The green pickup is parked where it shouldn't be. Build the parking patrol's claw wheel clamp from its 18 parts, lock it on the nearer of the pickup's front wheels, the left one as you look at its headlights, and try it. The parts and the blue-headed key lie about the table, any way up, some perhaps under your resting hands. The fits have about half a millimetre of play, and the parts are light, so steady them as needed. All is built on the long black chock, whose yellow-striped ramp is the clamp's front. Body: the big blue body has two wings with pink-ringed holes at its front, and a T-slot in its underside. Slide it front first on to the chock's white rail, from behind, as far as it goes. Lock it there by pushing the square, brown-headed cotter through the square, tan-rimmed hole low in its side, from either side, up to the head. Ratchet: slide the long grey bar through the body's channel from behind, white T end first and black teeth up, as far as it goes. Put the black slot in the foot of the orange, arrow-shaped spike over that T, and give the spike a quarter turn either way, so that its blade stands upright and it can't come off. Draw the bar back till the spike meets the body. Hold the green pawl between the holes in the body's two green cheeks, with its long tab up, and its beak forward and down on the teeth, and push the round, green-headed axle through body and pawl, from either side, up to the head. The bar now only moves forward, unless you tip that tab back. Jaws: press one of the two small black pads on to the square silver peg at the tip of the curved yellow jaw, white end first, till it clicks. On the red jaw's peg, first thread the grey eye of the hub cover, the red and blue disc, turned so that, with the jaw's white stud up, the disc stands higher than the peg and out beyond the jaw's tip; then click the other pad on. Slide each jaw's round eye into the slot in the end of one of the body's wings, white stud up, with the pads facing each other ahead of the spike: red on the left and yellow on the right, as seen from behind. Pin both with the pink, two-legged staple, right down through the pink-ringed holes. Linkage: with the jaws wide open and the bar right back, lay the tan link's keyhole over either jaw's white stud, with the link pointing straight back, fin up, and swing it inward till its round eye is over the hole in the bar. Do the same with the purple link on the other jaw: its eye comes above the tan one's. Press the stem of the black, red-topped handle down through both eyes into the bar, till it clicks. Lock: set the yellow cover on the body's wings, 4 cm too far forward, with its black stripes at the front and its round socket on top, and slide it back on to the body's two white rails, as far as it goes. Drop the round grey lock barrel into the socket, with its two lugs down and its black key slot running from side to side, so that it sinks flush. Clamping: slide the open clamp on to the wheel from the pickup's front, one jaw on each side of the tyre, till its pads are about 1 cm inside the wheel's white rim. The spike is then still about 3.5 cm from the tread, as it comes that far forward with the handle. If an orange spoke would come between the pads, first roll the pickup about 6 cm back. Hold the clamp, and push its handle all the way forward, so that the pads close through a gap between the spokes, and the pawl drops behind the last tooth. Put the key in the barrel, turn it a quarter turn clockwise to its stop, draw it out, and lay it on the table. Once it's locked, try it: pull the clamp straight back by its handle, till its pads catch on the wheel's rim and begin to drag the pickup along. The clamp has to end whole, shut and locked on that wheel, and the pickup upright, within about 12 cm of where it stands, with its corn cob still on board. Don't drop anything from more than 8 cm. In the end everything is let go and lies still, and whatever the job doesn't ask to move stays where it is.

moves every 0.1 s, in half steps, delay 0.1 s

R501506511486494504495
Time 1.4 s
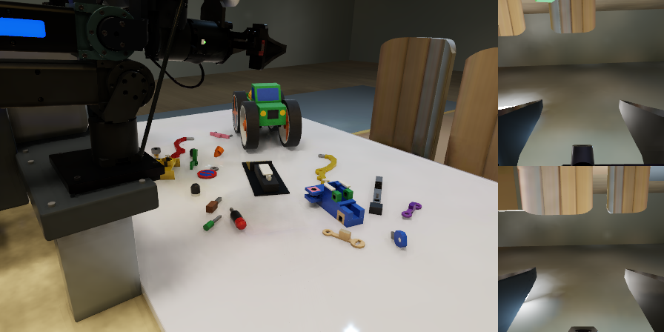C522 R508513414577511563437498578085 L429508514578503563437496578086

R504512521471488507495
R505508529467482506492
R508508532465480505495
R509514536467478506492
R511518537467476506494
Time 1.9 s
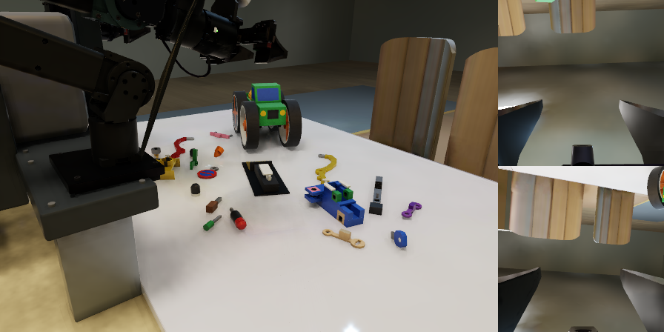C522 R509517419569532565429510570075 L429508514578503563437496578086

R514524540468474508492
R514528543468474508495
R516538544471472507492
R516544544471472507494
R516550544472470509492
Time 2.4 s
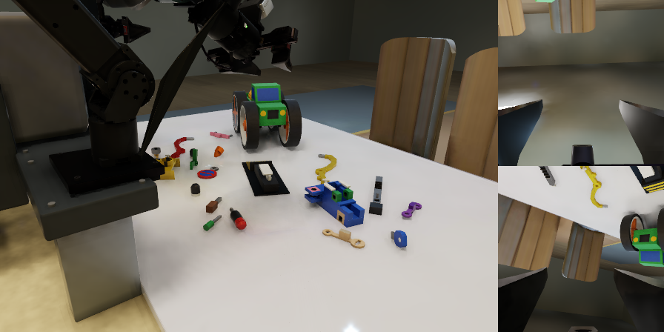C522 R513526427552556565416520550063 L429508514578503563437496578086

R518552545475470508494
R509534530485480506500
R507536529488480506494
R509550533485476509495
R506550528487478510500
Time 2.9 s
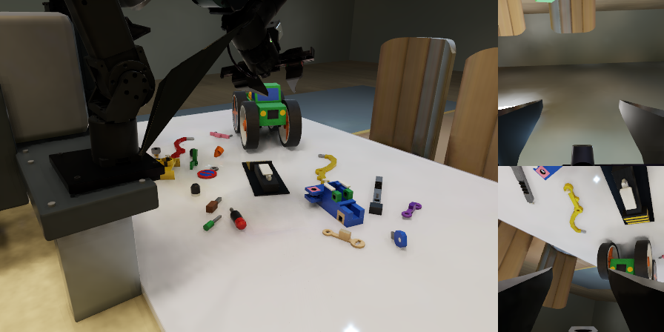C522 R516538435535570562407520530053 L429508514578503563437496578086

R501550527488478508500
R501562527487476510500
R500564526487476510500
R497564523490476510500
R494568523491476511500
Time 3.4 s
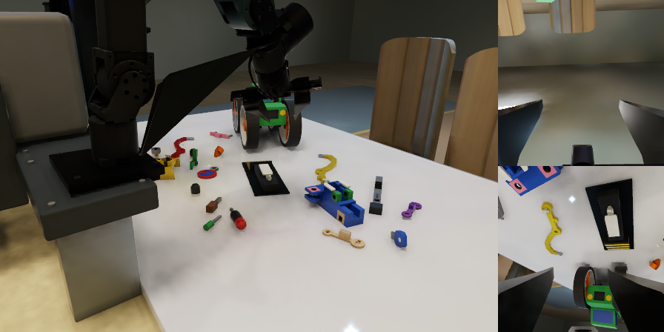C522 R517552440519580557402515512051 L429508514578503563437496578086

R490574522490476512500
R492546517495484509500
R488548511497484510500
R486562511496480512500
R480578509491478514500
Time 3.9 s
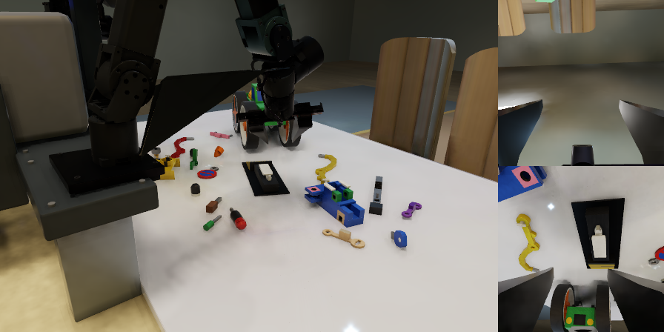C522 R517566444505585553400508497051 L429508514578503563437496578086

R484552507495484509500
R482546509498488509500
R483548512500490510500
R481550508497490510500
R484540507498490509500
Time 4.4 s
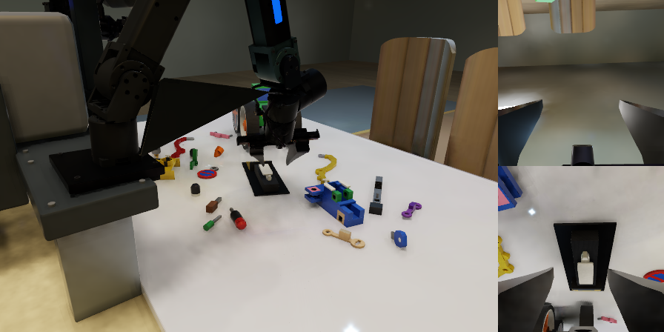C522 R514579445495587549401502487051 L429508514578503563437496578086

R485530506499492507500
R485526506501496506500
R487522507
R489520507
R489520507
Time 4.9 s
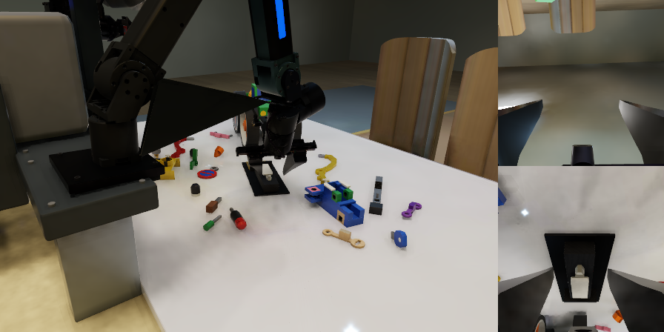C522 R513585447493587548401501483051 L429508514578503563437496578086

R489520507
R491520505
R492518504
R490512502
R490508500
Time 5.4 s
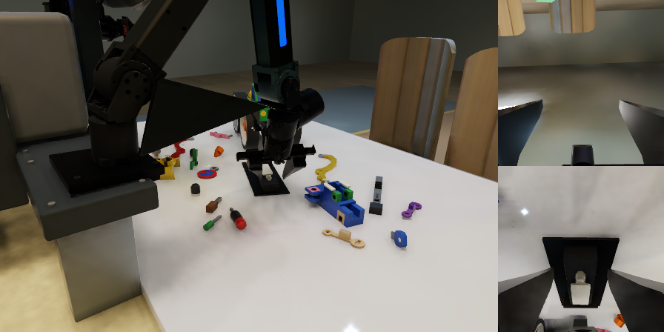C522 R513588448492587548401501483051 L429508514578503563437496578086

R491506498
R490506497
R490506497
R490506497
R490508497
R490508497
R491506498
R491504498
R491504498
R491504498
R491504498
R491504498
R491504498
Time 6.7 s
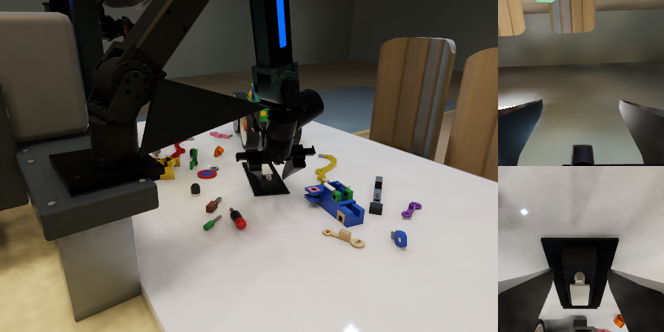C522 R513588448492587548401500483051 L429508514578503563437496578086

R494504498
R496502499
hold
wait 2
R501512508
R503520515
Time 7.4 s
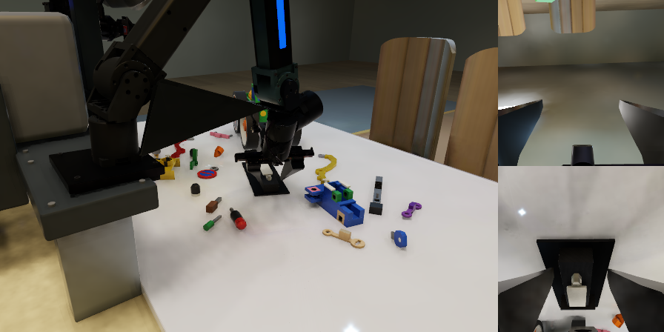C522 R512589448491587548401499483051 L429508514578503563437496578086

R505522519503500500500
R507516516
R507512513
R504510514
R503510513
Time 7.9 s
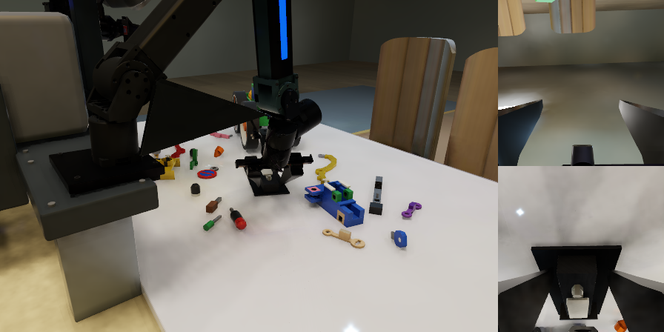C522 R512594451490587549401498483051 L429508514578503563437496578086

R504512511
R504512511
R504506508
R506502505
R506502502500502497470
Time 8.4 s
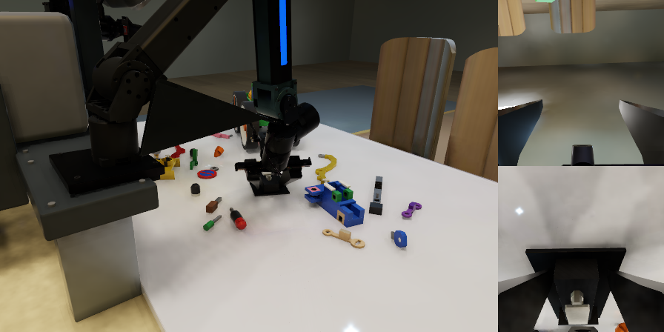C522 R512596453490587549402498483051 L429508514578503563437496578086

R504502501500502497470
R503502500500500497484
R503502500500500497487
R503502500500500497487
R503502500500500497486
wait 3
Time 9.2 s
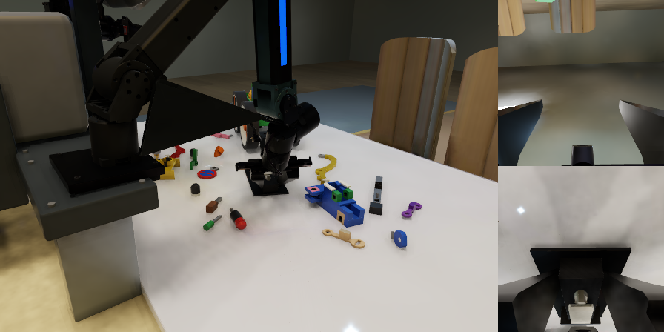C522 R512596453490586550401499483036 L429508514578503563437496578086

hold
hold
R500478497498502499490
R498456496500504500490
R490462484499518502490
R482478481503530503490
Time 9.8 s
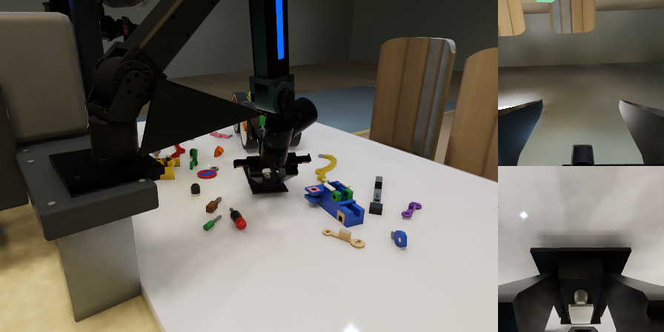C522 R511593451493588547401500486036 L429508514578503563437496578086

R479490478503538503490
R485490480507540501490
R494488479507542498490
R496486476510542498490
R496482476510540498490
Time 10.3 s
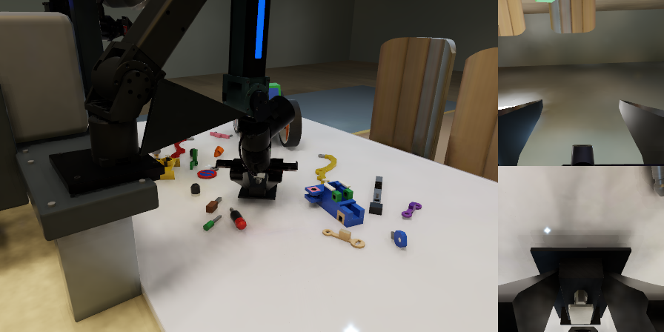C522 R505593442506589545401499514036 L429508514578503563437496578086

R498478480511536496490
R502478494511526496490
R506486502513520497490
R508492506514518496490
R507496503513516497490
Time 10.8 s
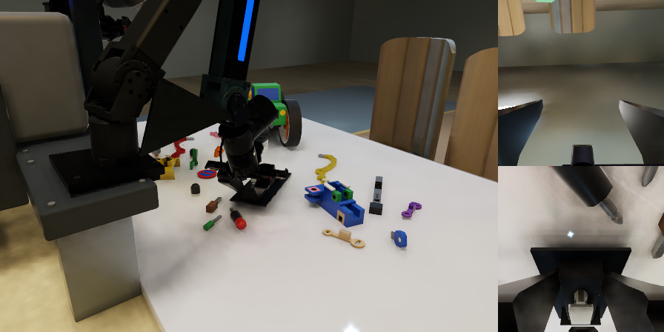C522 R502593435517589543407500536036 L429508514578503563437496578086

R506496505510512498490
R510496510510506498490
R510500513508502496490
R510502513508500496490
R510502513507500498490
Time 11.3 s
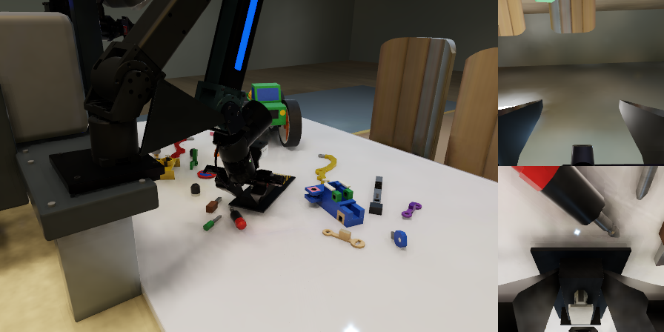C522 R501595434520588544409500541036 L429508514578503563437496578086

R507498511
R507494508
R505494507
R505494507
R505494507
R505494507
R505492507
R505494507
R505494507
R505494507
R505494507
R505494507
R505494507
R505494507503500500515
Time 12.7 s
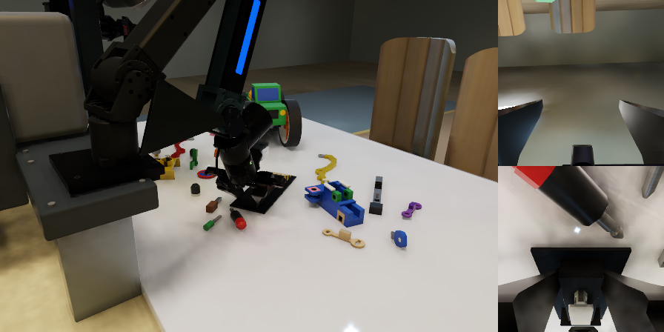C522 R502596434520587545409500541036 L429508514578503563437496578086

R502494507503500500515
R500496503503500500511
R495502496
R495504493
R493506492
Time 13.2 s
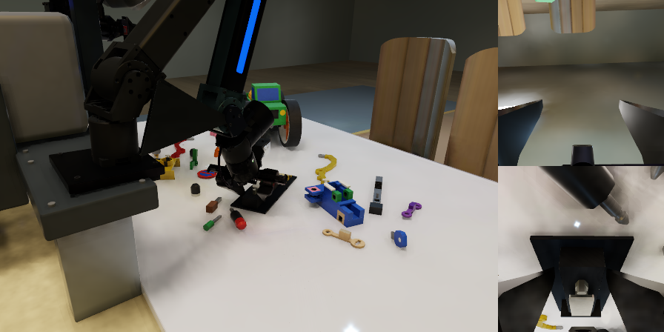C522 R503594436521585548409500541050 L429508514578503563437496578086

R493506492
R493506492
R493506492
R495506491
R492506491
R492506491
R493506492
R493506492
R493506492
R493506492
R493506492
R493506492
R493506492
R495504493
R497504495
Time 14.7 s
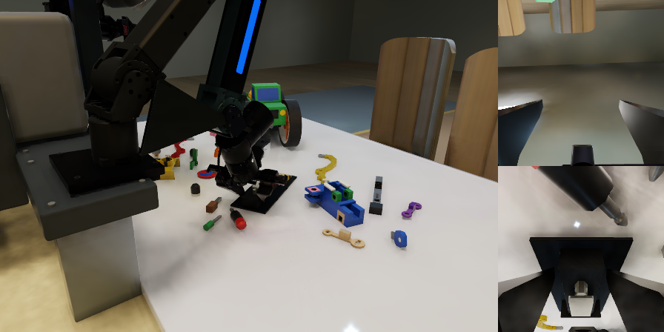C522 R503595436521585547409500541050 L429508514578503563437496578086

R498502496
hold
R500502497
hold
hold
hold
R500502497
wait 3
R494478488497500500500
R489454478
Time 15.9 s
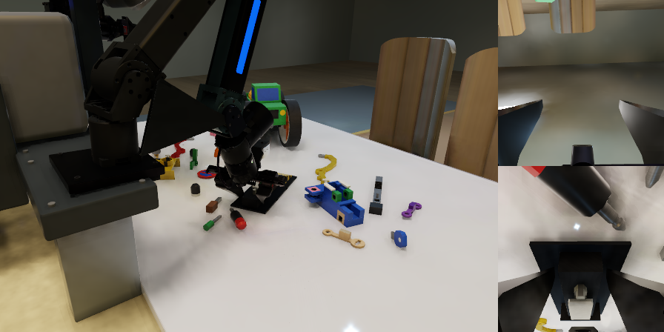C522 R502594435520586546409499541050 L429508514578503563437496578086

R495420483497500500505
R501402493497500500505
R521410496490490500500
R535432492480480499500
R552466493476470498500
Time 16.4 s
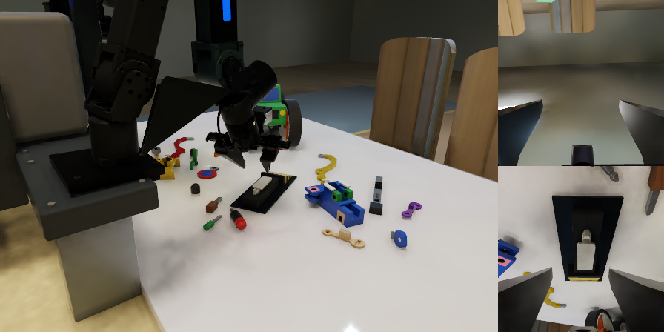C522 R505575434521587544408502539054 L429508514578503563437496578086

R559492497476464498500
R537504496483474502500
R539508496486472501500
R552512496486468501500
R548508495489474501500
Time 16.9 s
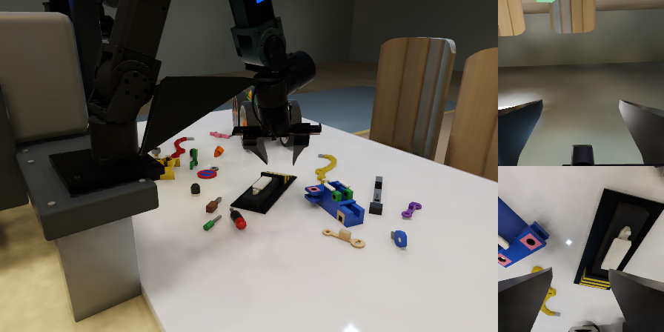C522 R519573433514593534402508519054 L429508514578503563437496578086

R545508492490472502500
R553510489491466505500
R546508488493472505500
R542508483493470505500
R548510479494466508500
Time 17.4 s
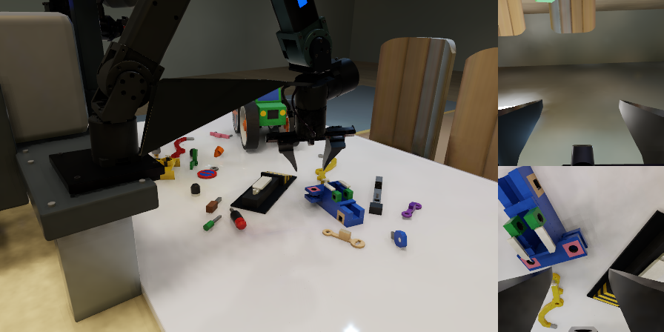C522 R533575431507596528400508498054 L429508514578503563437496578086

R541508481495472506500
R537508473497470507500
R538510472498464509500
R535508472498470509500
R523514478501474508500
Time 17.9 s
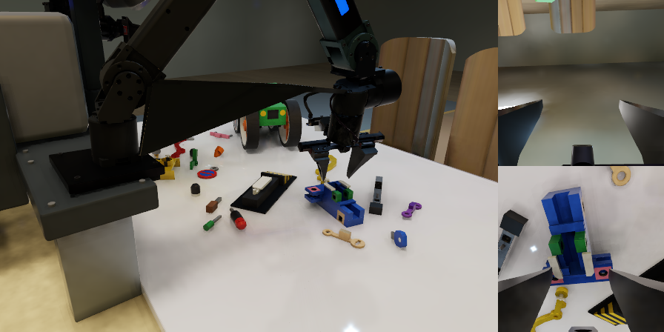C522 R546578425498597524403504476054 L429508514578503563437496578086

R515520484502476510500
R513522484504480508500
R509516486502484507500
R501514498503490505500
R493516505503494505500
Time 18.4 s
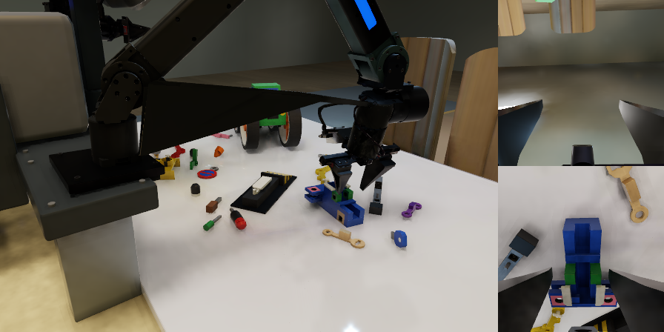C522 R551582420492597523407501463054 L429508514578503563437496578086

R491516508505498504500
R495514509
R497514510
R492516509
R492512509
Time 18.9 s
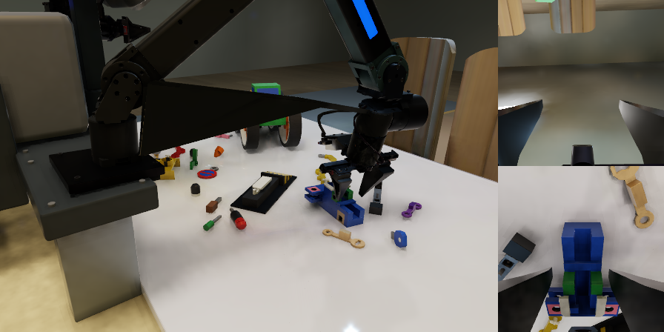C522 R551586420491597523408501462054 L429508514578503563437496578086

R494506508
R492502507
R493502505
R493502505
R493500505
R493500505
R493500505
R495500506
R495500506
R493500505
R493500505
R493500505
R493500505
R494512508
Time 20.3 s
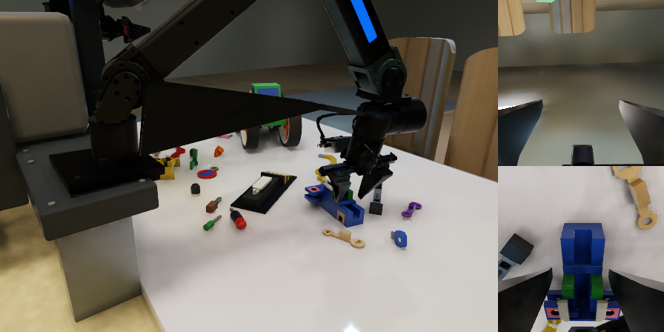C522 R551587421491597524408501462054 L429508514578503563437496578086

R494522508
R495524506
R499516507
R501514506
R499516507
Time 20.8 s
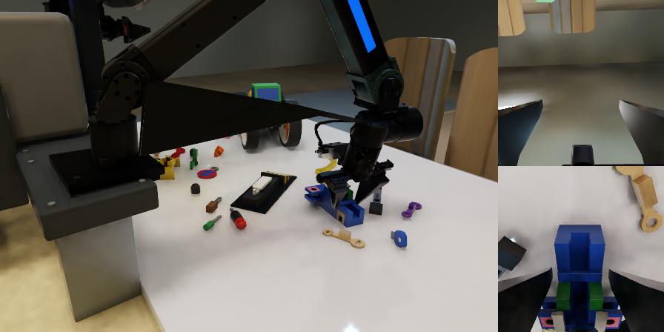C522 R550591421490596524408500461054 L429508514578503563437496578086

R499516507
R499514507
R501510506
R501504506
R502500504
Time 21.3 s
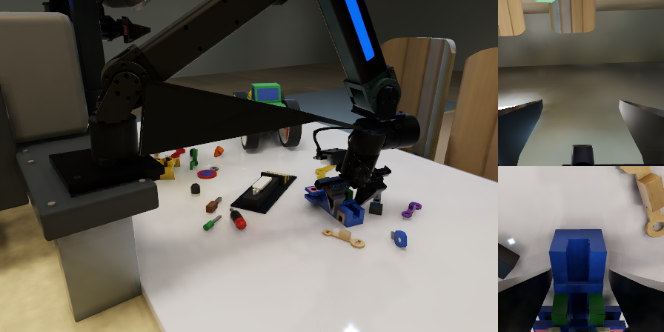C522 R549595422490596524408500461054 L429508514578503563437496578086

R502500504500500500473
R500500503500500500473
R500500503500500500485
R499500502500500500488
R499500502500500500488
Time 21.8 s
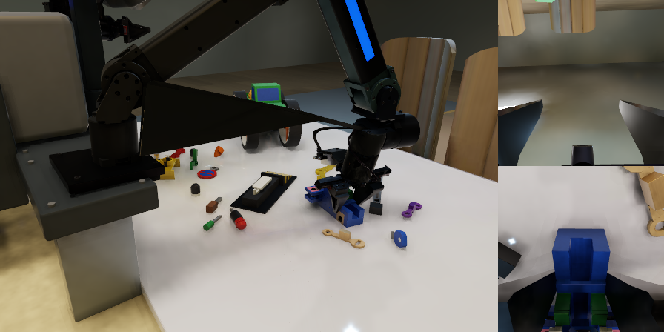C522 R549595422490596524408500461040 L429508514578503563437496578086

R499500502500500500488
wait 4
R500472500
R500446500
R500406500
R500384500
R470408496502512501490
R443444495500524503490
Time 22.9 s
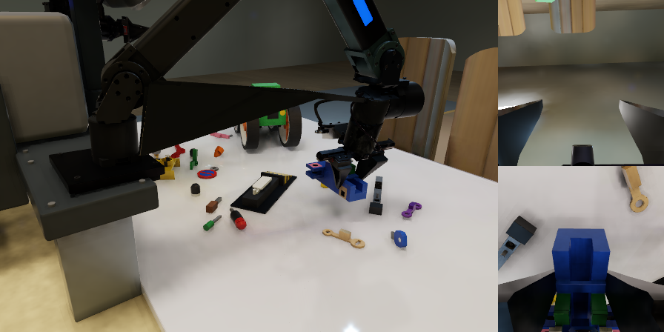C522 R549578422491597524407501462040 L429508514578503563437496578086

R444470496500524503490
R452486499503528500490
R450498498504532495490
R453504498503530497490
R456504500504530495490
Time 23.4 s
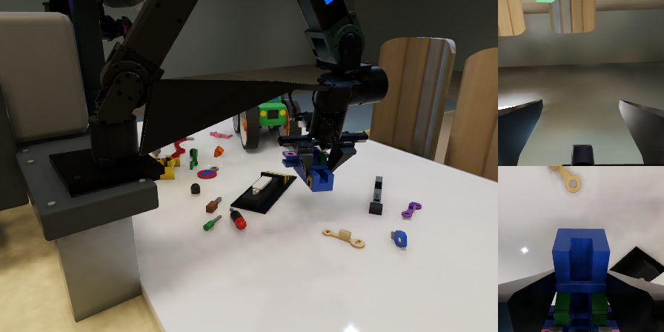C522 R531575420493597524402497482040 L429508514578503563437496578086

R454506499505532494490
R458504502504528495490
R458506502504530495490
R455506502502532494490
R458506502502530494490
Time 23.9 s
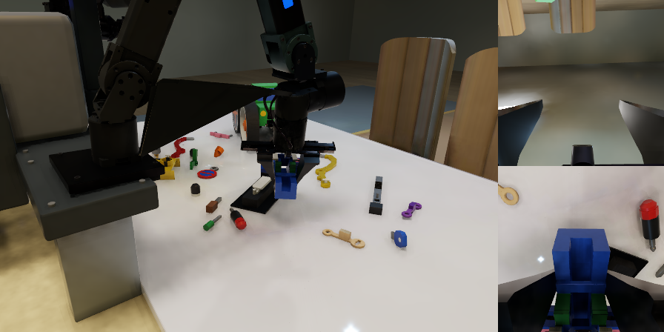C522 R516578418498597525400497504040 L429508514578503563437496578086

R459506503504530495490
R455506502505534494490
R459506503505530494490
R466506504505528494490
R475506505503528493490
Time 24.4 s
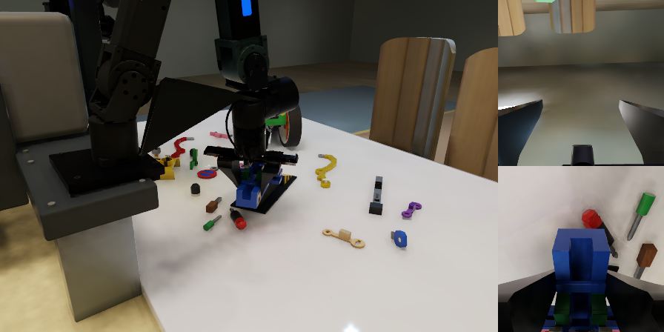C522 R500582416503597523403497525040 L429508514578503563437496578086

R477504507503524493490
R484502507503520493490
R495500506505516494490
R506504505505510494490
R511510506503506493490
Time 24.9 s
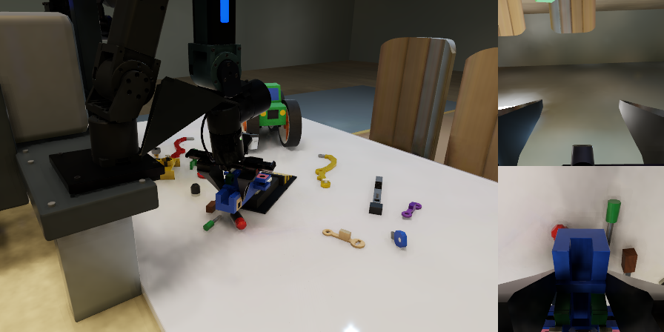C522 R493584416507597523408498539040 L429508514578503563437496578086

R511512506502504494490
R511510506502504494490
R512510504502504494490
R510510503503502493490
R510508503503502493490
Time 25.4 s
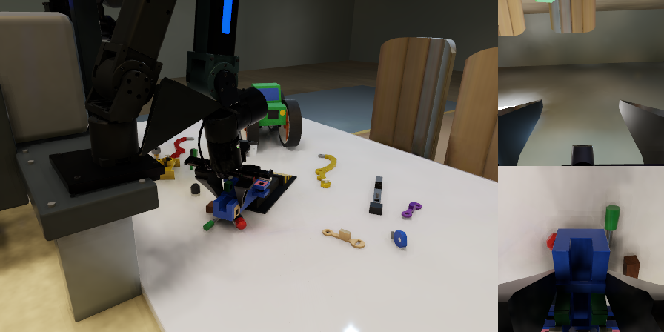C522 R492588415508597522409498541040 L429508514578503563437496578086

R512502507502502494490
R511498506
R512498504
R510498503
R510496503
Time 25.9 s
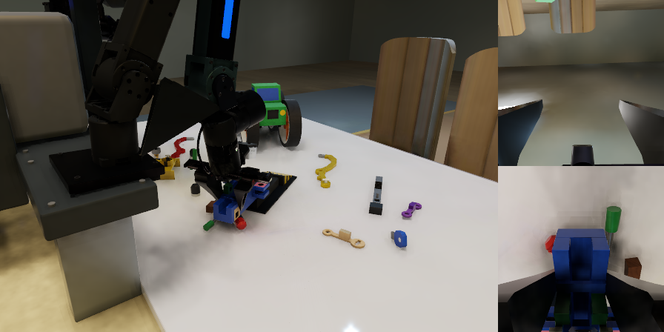C522 R492589416509597523409499542040 L429508514578503563437496578086

R510496503
R510498503
R510498503
R510496503
R510496503
R510498503
R510498503
R510496503
R510496503
R510498503
R510498503
R510496503
R510496503
R510498503
R510498503
R510496503
R510496503
R510498503
R510498503
R512496504
R510496503
R510498503
R510498503
R510496503
R510496503
R510498503
R510498503
R510496503
R512496502
R512498502
R510498503
R510496503
R510496503
R512498502
R512498502
R510496503
R510496503
R510498503
R512498502
R512496502
R510496503
R510498503
R510498503
R510496503
R512496502
R510498503
R510498503
R512496502
R512496502
R510498503
R510498503
R510496503
R510496503
R512498502
R512498502
R510496503
R510496503
R510498503
R512498502
R512496502
R510496503
R510496503
R510498503
R512498502
R512496502
R510496503
R510496503
R510498503
R510498503
R512496502
R512496502
R510498503
R510496503
R510496503
R512498502
R512498502
R510496503
R510496503
R515496504500500497490
R516496505497502497490
R515496507
R513496503
R513496503
R513496503
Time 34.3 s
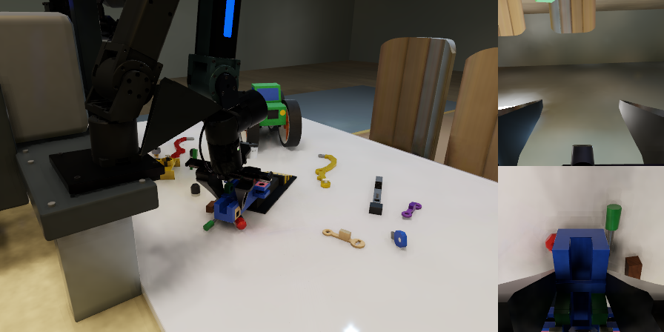C522 R492588416508597522409498542040 L429508514578503563437496578086

R514496501
R514496501
R513496503
R513496503
R514496501
R513496503
R513496503
R514496501
R514496501
R513496503
R513496503
R514496501
R513496503
R513496503
R514496501
R513496503
R513496503
R514496501
R514496501
R513496503
R513496503
R514496501
R514496501
R513496503
R513496503
R514496501
R514496501
R513496503
R513496503
R514496501
R513496503
R513496503
R514496501
R514496501
R513496503
R513496503
R514496501
R513496503
R513496503
R514496501
R514496501
R513496503
R513496503
R514496501
R513496503
R513496503
R513496503
R513496503
R514496501
R510496503
R506498502
R506498502
R506498502
R506498502
R506498502
R505498504
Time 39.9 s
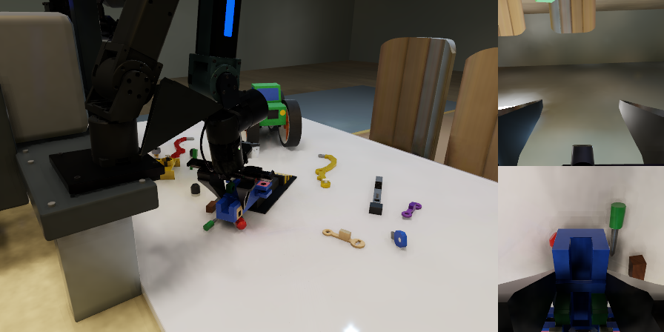C522 R493588416510597521409500542040 L429508514578503563437496578086

R503498503
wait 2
R502500504
R503502505500498500490
R502502504
hold
R497504497
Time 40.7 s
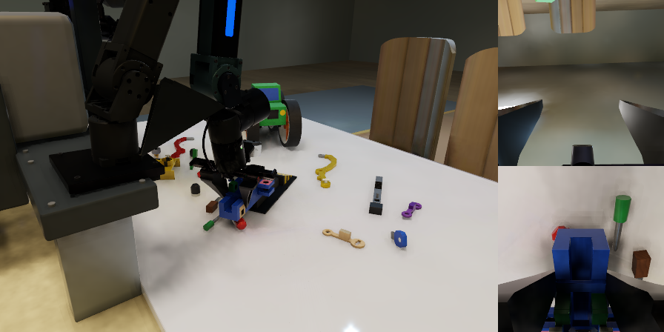C522 R494588417511597522409501542040 L429508514578503563437496578086

R497502497
R497502500
hold
hold
hold
R497502497
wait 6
R500500503
R501500506
R501500506
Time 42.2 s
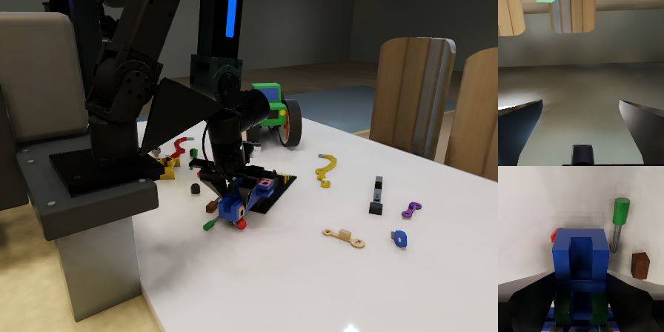C522 R494589417510597521409500542040 L429508514578503563437496578086

hold
hold
hold
R503500505
R505500507
R503500505
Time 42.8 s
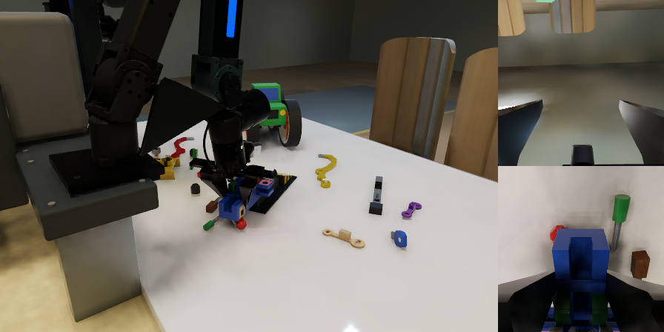C522 R494589418510597521409500541040 L429508514578503563437496578086

hold
hold
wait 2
R500498503
R502498504
R502500504
